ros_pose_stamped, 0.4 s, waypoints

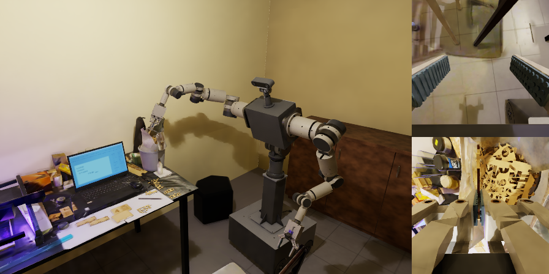R 744 -555 309, 38 -21 -90, -79 43 -43, 2. L 438 434 -238, 52 1 -85, -1 -100 -2, 75. Base. Camera 1526 1152 911, -56 -75 -34, -80 60 0
right_pose: {position: {x: 0.7442, y: -0.5548, z: 0.3090}, orientation: {x: -0.499, y: 0.837, z: -0.193, w: 0.112}}
right_gripper: {position: 0.0021}
left_pose: {position: {x: 0.4376, y: 0.4345, z: -0.2384}, orientation: {x: -0.963, y: 0.007, z: -0.271, w: 0.006}}
left_gripper: {position: 0.0752}
base: {forward: 0.0000, left: 0.0000, turn_left: 0.000}

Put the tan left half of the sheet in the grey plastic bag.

right_pose: {position: {x: 0.7440, y: -0.5541, z: 0.2974}, orientation: {x: -0.494, y: 0.840, z: -0.192, w: 0.116}}
right_gripper: {position: 0.0175}
left_pose: {position: {x: 0.4374, y: 0.4346, z: -0.2385}, orientation: {x: -0.963, y: 0.007, z: -0.271, w: 0.007}}
